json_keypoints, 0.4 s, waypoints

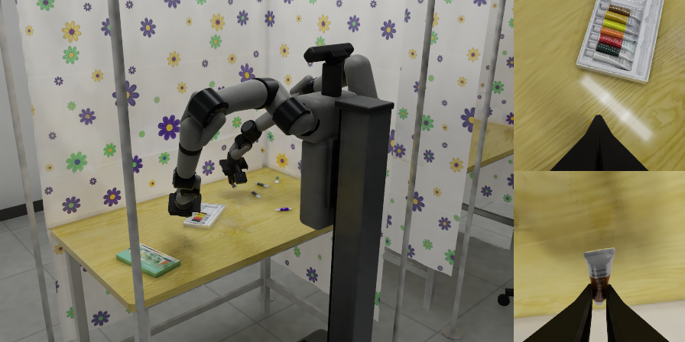R 528 -21 53, 34 -11 -94, 31 95 0, 11. L 306 319 84, 50 -40 -77, -63 -78 0, 0. Camera -1088 1146 823, 73 -59 -34, -63 -78 0
{"right": {"points": [487.2, -8.0, 165.4, 522.7, -36.2, 53.2, 532.4, -6.8, 53.2]}, "left": {"points": [245.9, 367.3, 175.7, 299.9, 311.4, 83.7, 312.5, 327.0, 83.8]}}

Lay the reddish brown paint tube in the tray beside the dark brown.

{"right": {"points": [437.6, 78.1, 167.6, 481.0, 75.5, 55.3, 477.7, 95.3, 55.4]}, "left": {"points": [246.2, 367.4, 175.8, 300.1, 311.6, 83.8, 312.6, 327.1, 83.9]}}
